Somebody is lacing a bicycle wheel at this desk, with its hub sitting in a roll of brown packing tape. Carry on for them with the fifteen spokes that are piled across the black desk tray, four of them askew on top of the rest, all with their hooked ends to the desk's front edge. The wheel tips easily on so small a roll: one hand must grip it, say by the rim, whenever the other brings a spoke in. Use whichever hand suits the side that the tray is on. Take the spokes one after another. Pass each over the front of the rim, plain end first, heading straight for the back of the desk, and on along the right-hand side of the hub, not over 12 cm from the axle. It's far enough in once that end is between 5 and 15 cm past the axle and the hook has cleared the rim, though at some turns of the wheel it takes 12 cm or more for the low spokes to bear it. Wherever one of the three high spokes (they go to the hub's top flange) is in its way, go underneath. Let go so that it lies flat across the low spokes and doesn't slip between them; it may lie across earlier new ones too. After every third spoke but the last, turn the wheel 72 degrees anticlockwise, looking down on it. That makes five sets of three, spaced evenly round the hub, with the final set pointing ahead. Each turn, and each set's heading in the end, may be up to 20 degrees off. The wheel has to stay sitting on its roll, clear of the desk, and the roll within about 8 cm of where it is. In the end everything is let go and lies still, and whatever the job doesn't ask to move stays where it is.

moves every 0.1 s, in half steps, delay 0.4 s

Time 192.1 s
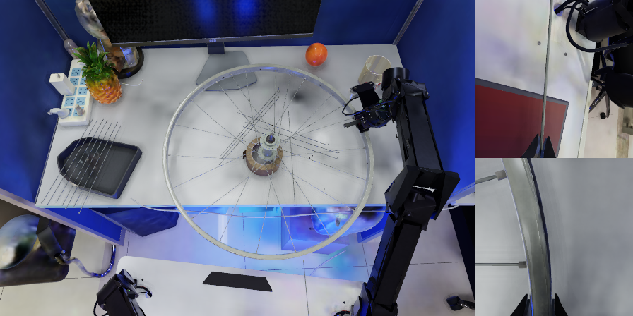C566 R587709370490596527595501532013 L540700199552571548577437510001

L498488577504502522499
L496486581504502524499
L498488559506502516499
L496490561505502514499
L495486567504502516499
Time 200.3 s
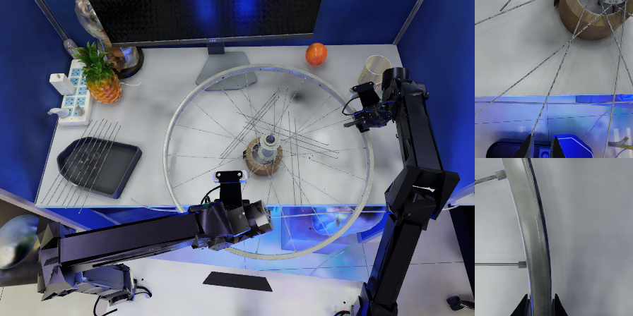C566 R587709370490596527595501532013 L494691302507584554600493499011

L431504497498506502500
L455506497496506502500
L455508497496506502500
L441510496496508502500
L429506497496508502500
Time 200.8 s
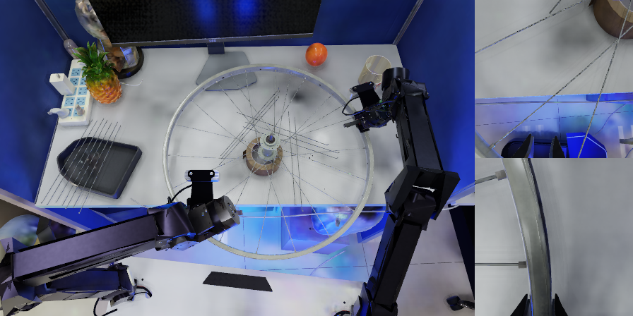C566 R587709370490596527595501532013 L478690303507584554600494496011

L455506497496506502500
L455508497494508505500
L443510496494508503500
L431508497496508502500
L457510496496508502500
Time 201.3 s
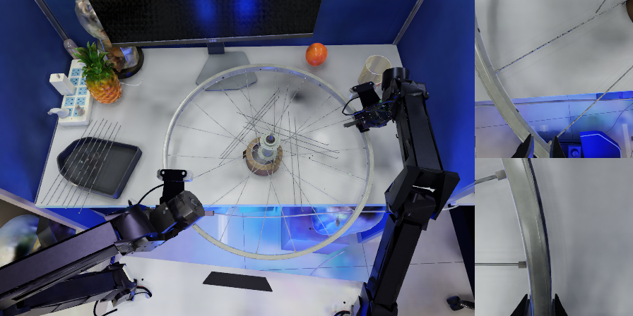C566 R587709370490596527595501532013 L463690303508584554600495494011

L457510496496510502500
L445510496494508503500
L433508497496510502500
L459510496496510502500
L461510496496512500500
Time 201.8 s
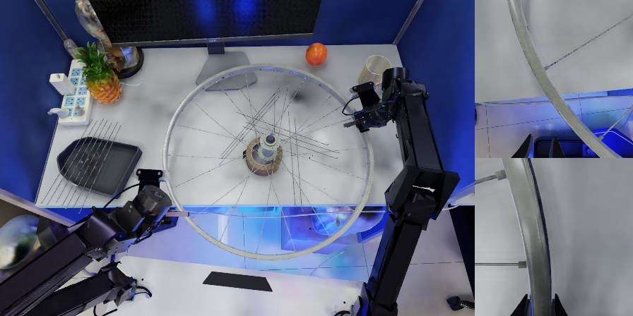C566 R587709370490596527595501532013 L448691303508585553600496491011

L450512499496512500500
L438512498496512500500
L464508500498514498500
L466510502498516498500
L452512503498514498500
